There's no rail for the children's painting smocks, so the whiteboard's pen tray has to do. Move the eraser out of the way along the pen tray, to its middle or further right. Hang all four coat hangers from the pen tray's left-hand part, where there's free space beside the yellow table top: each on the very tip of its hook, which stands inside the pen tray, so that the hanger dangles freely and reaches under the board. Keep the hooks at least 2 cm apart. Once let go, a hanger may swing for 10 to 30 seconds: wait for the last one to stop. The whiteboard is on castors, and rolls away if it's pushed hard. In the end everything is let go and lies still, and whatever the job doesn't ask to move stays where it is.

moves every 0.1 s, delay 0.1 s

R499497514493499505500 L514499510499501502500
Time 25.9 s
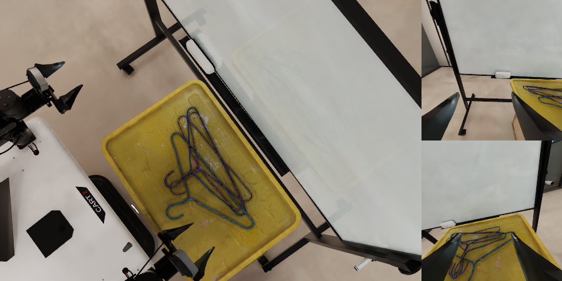C577 R497790251576508565560529426089 L402785367579505561561498421089

R498494528486498510500 L528499520497501504500
R497488542479498512500 L545491531498502503500
R497488548475498514500 L555482539500503502500
R490502547472498518488 L559492542499504504486
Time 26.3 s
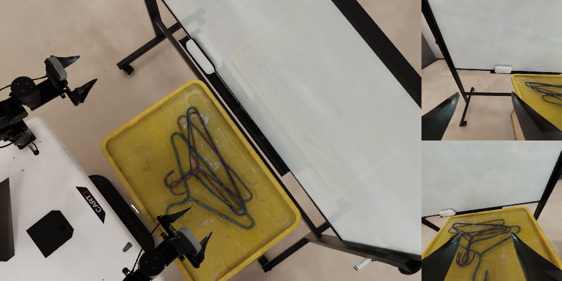C577 R495788264569534564561522424089 L414789375579519559560498420089

R484515543470499520488 L558504541497504506486
R478525537470498520483 L554520538496504508473
R477527535470498519488 L552529537495504510480
R480522526476499516488 L548535535494504510467
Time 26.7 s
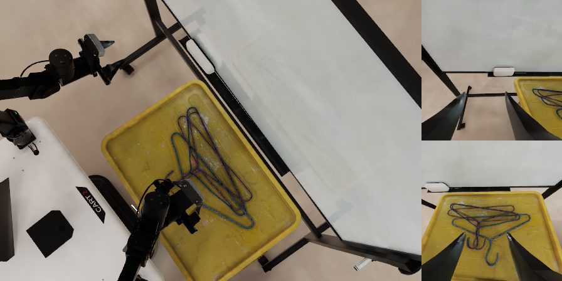C577 R489792283552571547561507421070 L436795390579532553556498417062

R483518519481499513493 L547540534494504511476
R490509507489500507500 L544544533493504512466
R495504500495500503500 L542544531493504512477
R498500497 L533535525494503510477
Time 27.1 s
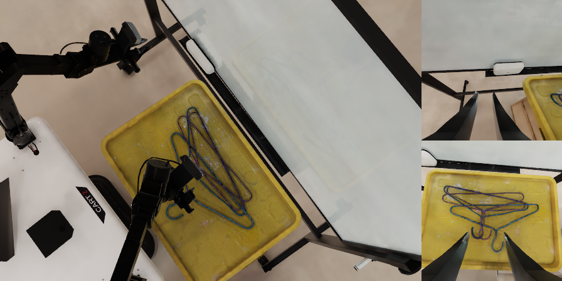C577 R484798290541586531562499422061 L455811403576548545552498415019

L525528519496503508487
L513514510498502505500
L504505503
hold
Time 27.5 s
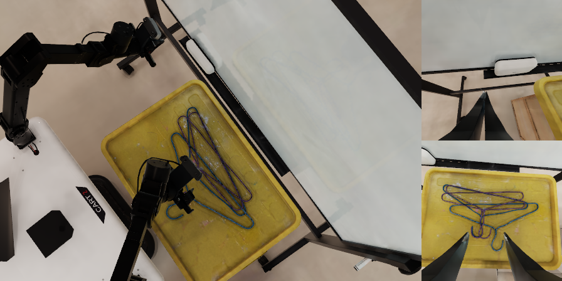C577 R484798289541586531562499421061 L463821409572557540550498413000

L501498502
L500498502
L500498501
hold
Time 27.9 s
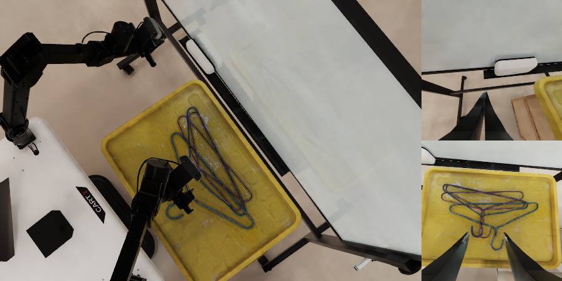C577 R484798289541586530562499421061 L463821409572557540549499413000

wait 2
R508504501500507503500 L508504505
R516508502501515506500 L516510509
R525514502501524510491 L525519512499501501500
R528517502502529513491 L530524514498501502500
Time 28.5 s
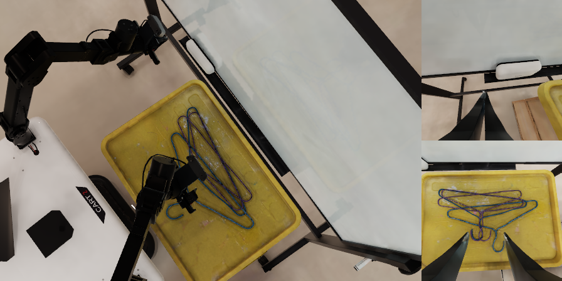C577 R487799290541587527555500417061 L466822411572556540549499413000

R530519502502532514490 L532525514498502503500
R529519502502533515494 L532524513498502503500
R529519502502533515491 L527517502
R528519502502533515494 L522511490499502501500
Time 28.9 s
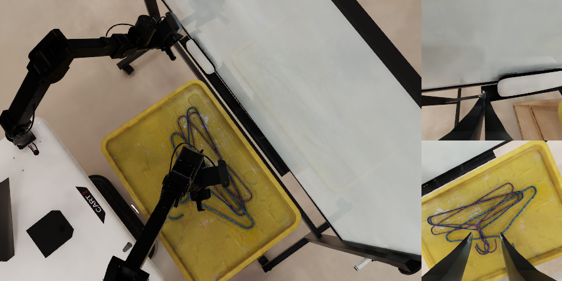C577 R500806291534593512513508401047 L479831418572559538547499412000

R528519502501533515491 L519505482
R527519502501533515494 L517502480500501500500
R527519500501533515492 L518502476500501500500
R526519500501533515494 L520502472500502500500
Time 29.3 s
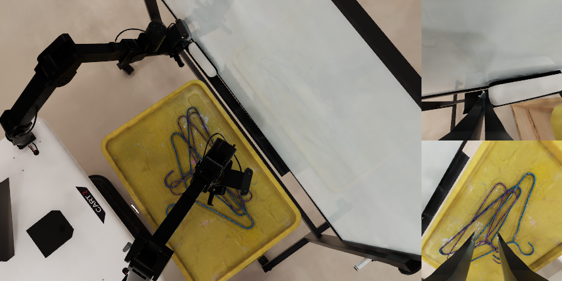C577 R512813293521598502469509405037 L486833412572559535544499410000

R526519501501532515492 L522502469
R524518501501531515494 L522501469500502500500
R518515500501526513494 L522501470
R512512499500521510500 L521502470499501501500
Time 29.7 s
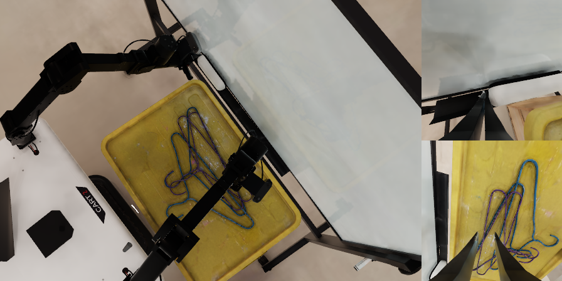C577 R524820295505600499434503425027 L495833400574559532541499409000

R503506498500511507500 L520503470499501501500
R497502498500504504500 L520503470500502501500
R496500498 L521503470
R497500499 L521502470500501500500
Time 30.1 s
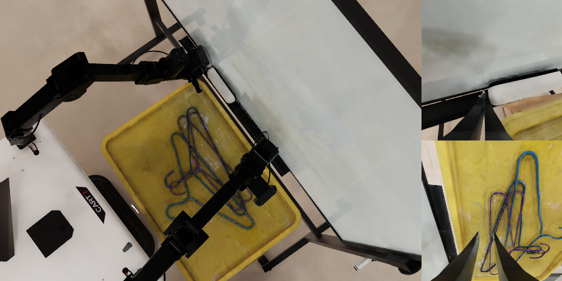C577 R527822295500600499424499435025 L503833388575559530537499407000

R497500499 L521503469499501500500
R497500499 L520502470499502500500
R498500499 L519503471
L519502472500501501500
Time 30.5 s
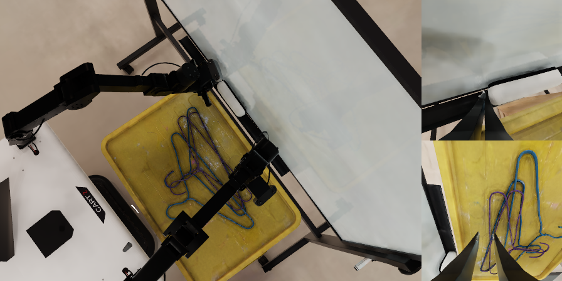C577 R527822295499600499424499435025 L511834377576559527534499406000

L516503476
L512503481500500501500
L493493488
L476483494
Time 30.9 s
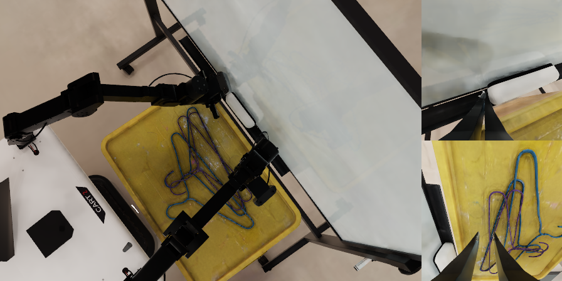C577 R526822295499600499424498435025 L517834366576560524531499405000

L460466494503500499514
L453452491505502496506
L449455482512509494505
L448464475518516494500
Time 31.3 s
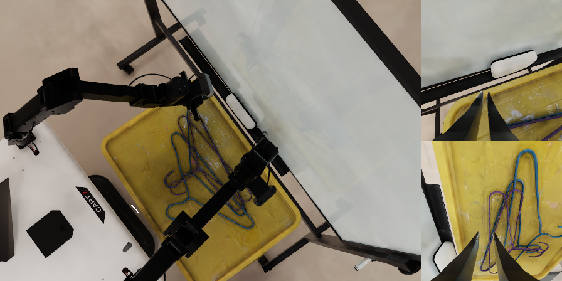C577 R526822295498600499424498435025 L500824363576560524529503404007

L447471468523521495507
L449470464525523494505
L449469463526523493508
L449471464526523493506
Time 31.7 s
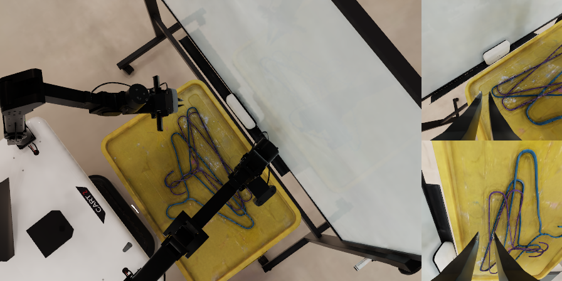C577 R526822295498600499424498435025 L477814351584551518504527404012

L448472464526523494509
L447473463526524495506
L446474463526524495509
L445478463526523496506
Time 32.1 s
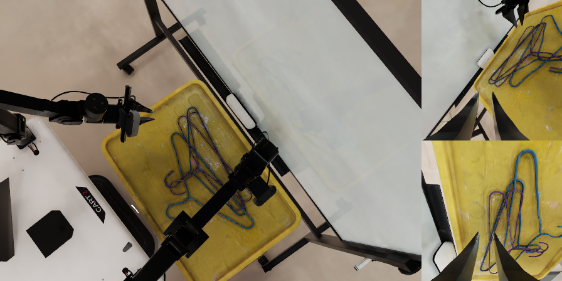C577 R526822295498600499424498435025 L456803338591540506481556420023

L445481463525523497509
L446485464524522498506
L454490471520518499506
L462496477517515501500
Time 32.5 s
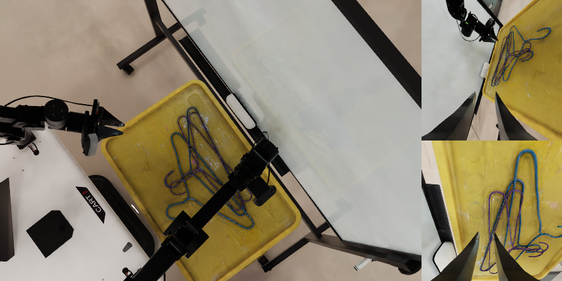C577 R526822295498600499424498435025 L436792325594533491467579448033

L479503488510508503500
L492507495504503503500
L498507499
L499504499
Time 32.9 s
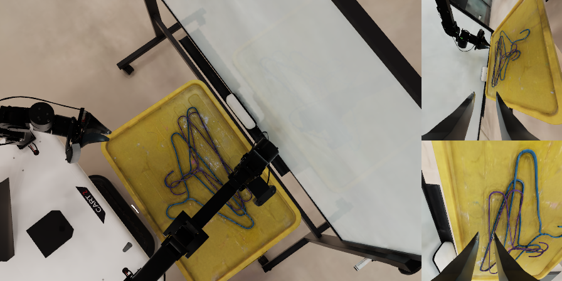C577 R526822295498600499424498435025 L429791321593535485462584461036

L500503499
L500503500
hold
hold
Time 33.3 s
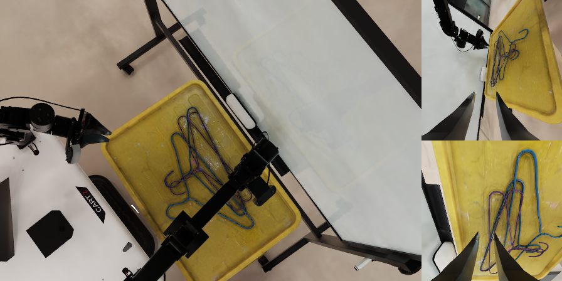C577 R526822295498600499424498435025 L428792321592535485462584462036

hold
hold
hold
hold
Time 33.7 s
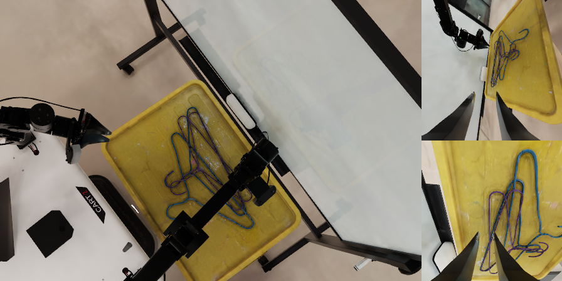C577 R526822295498600499424498435025 L429792321592535486462584462036

R501509499
R501518498
R502526499
R504530500
R504526501
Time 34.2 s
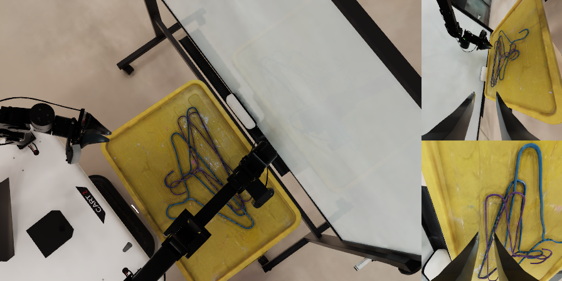C577 R526829293497600498423497436025 L429792321592535486462584461036

R503520501
R503512502
R502508502
R501505501
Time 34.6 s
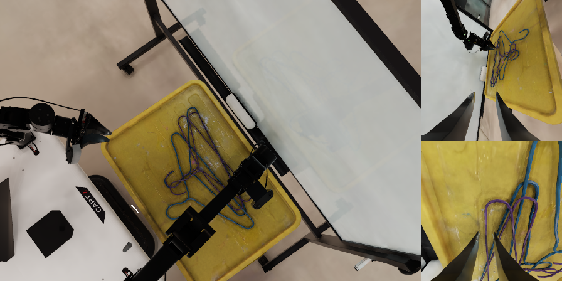C577 R526835293498600499423498436025 L429792321592535486462584461036

R501503501
R501502501
R501502501
hold
hold
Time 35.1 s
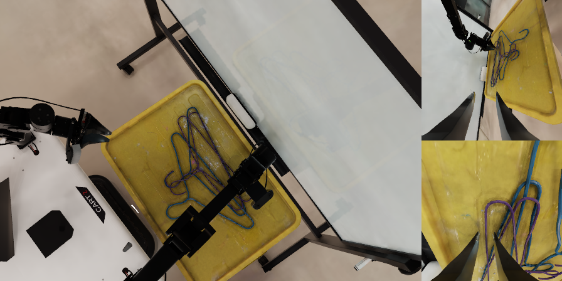C577 R526836293498600499423498436025 L429792321592535486462584461036

R501501501500500500475
R501500501500500500475
R500500500500500500489
R499500499500501500495
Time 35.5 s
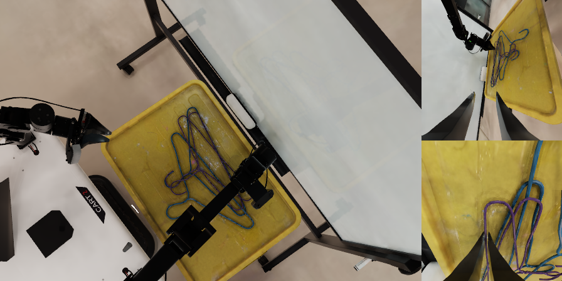C577 R527836294498600499424498436006 L429792321592535486462584461036

R500500500500501500495
R500500499500500500495
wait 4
R499492500
R499484500
R490467504500503503495
R480453508501505505495
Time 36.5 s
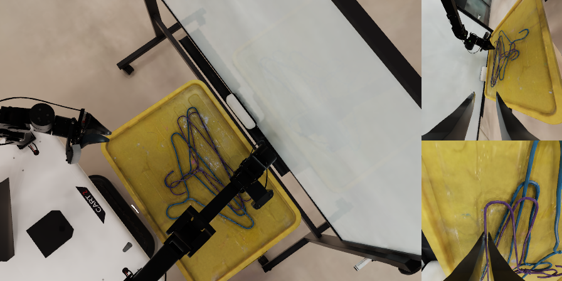C577 R526834293497600498423497436006 L429792321592535486462584461036

R456460517503511511495
R437476522503515517495
R430486524503517519495
R431487523502517519495
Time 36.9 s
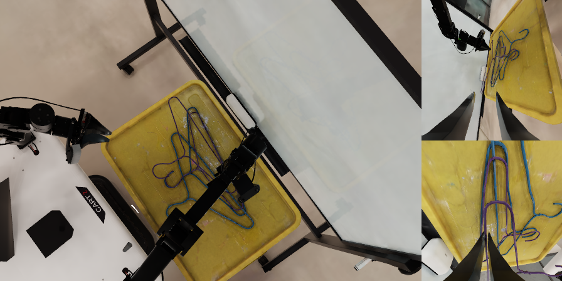C577 R510822300484599502417488446006 L429792321592535486462584461036

R447487520503515515495
R458489516502513512495
R478493510502508507495
R492495505501504503495
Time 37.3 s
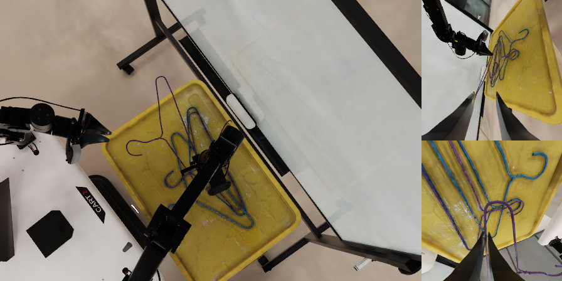C577 R491819306468595507412474460006 L429792321592535486462584461036

R499496503
R499496502
R499496501
R499496501
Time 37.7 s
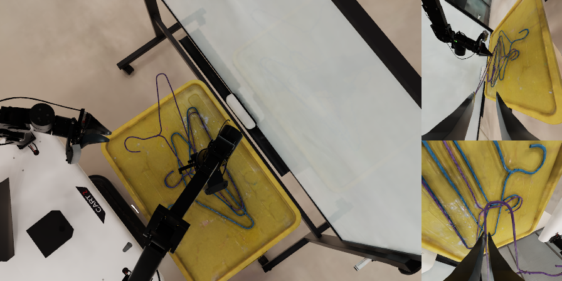C577 R491818307468594508412473461006 L429792321592535486462584461036

R499497501
R499497501
hold
hold
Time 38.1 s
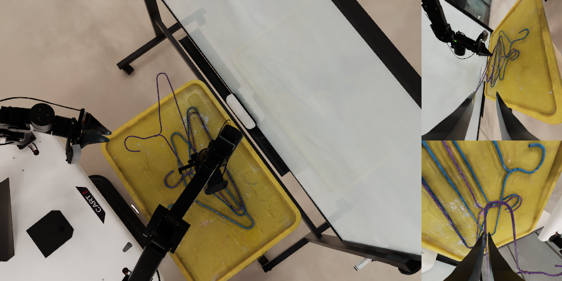C577 R490818307467594508412473462006 L429792321592535486462584461036

hold
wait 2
L505502499507503499500
L509504498515506498500
L515505496525509496495
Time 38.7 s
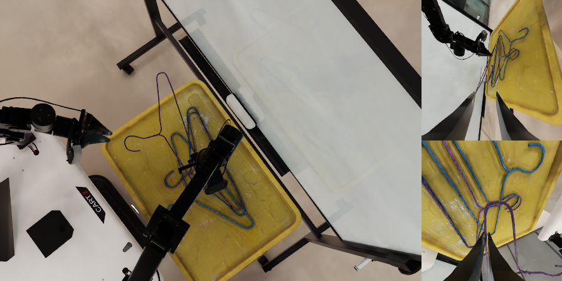C577 R490818307467594509412473462006 L429793321592536485461586466036

L519505494531511493495
L522503495527510493491
L523501496522508493494
L519499497513504495494
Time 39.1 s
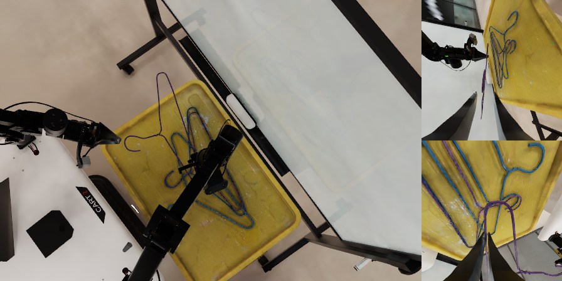C577 R490818307467594509412473462006 L436798319592537485462593500027

L514498498506502497500
L508496499
L504497499
L502497499500500499478
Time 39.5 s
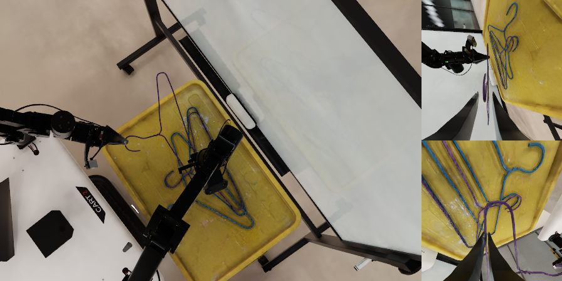C577 R490818307467594509412473462006 L440798318592536486465593508023

L501497500500500499478
L501497500500500499491
L501498500
hold
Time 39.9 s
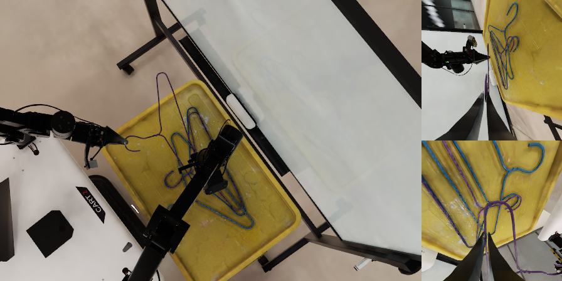C577 R490817307467594509412473462006 L440798318592536486465593508005

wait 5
R500501500500500500516
R500501500500500500516
R500500500500500500512
hold
hold
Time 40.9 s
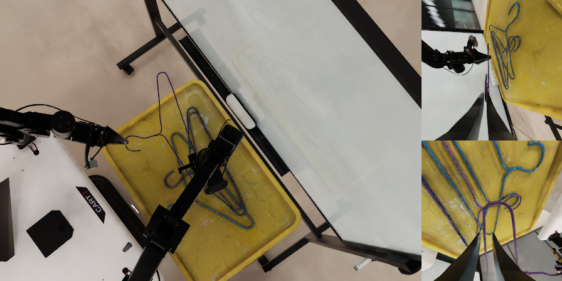C577 R490817307467594509412472462020 L441797318593535486466594508005

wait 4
R504491499
R508481497
R517477483499494494500 L495500509495494501497
R525479469497488488500 L490499518490488502497
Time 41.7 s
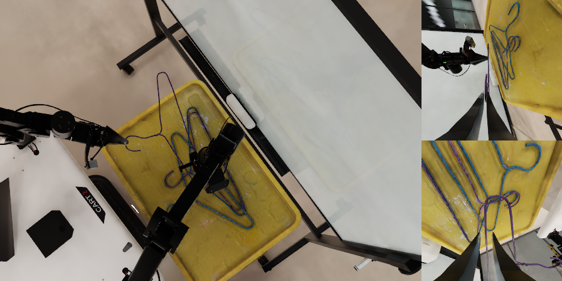C577 R492813307468594510412474461021 L440797318593535486466594507005

R521501471496482481500 L485499530483481503497
R512524479496478478500 L482501536478476504497
R502536494497479480505 L480502539476474505497
R500533506499483483505 L479502539476474505497
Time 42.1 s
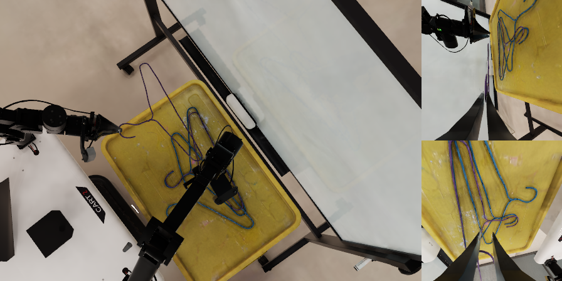C577 R497815297487599499418489444022 L435795328594534501466592480005

R503517508501491489500 L478503539475474506497
R505506504501496495500 L478502538475474505497
R505501500 L479500537475474505497
R504500499 L479501537476474505497
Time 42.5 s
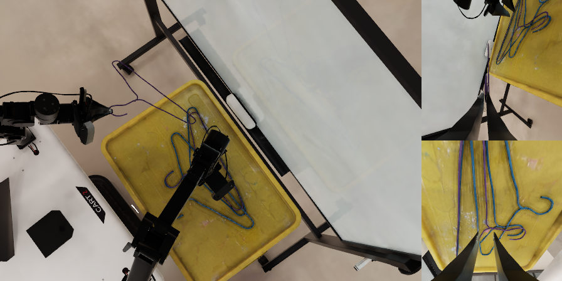C577 R496821299497600499424497435025 L429795341590541517473581448005

R503500499 L481503536476475504497
R502500499 L484505534475475504497
L490507531475475504497
L495509529475475503497
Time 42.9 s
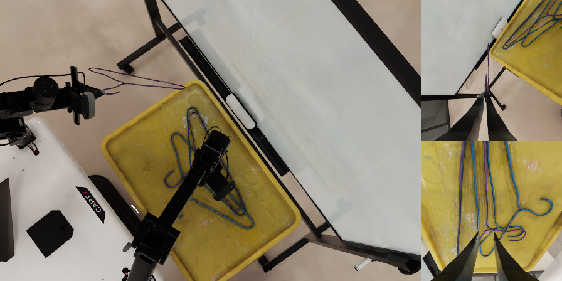C577 R497821298498600499424498435025 L422795357577554534495558419005

L502515527475475503497
L508518526475475503497
L521525522476474503497
L530530520477473502497
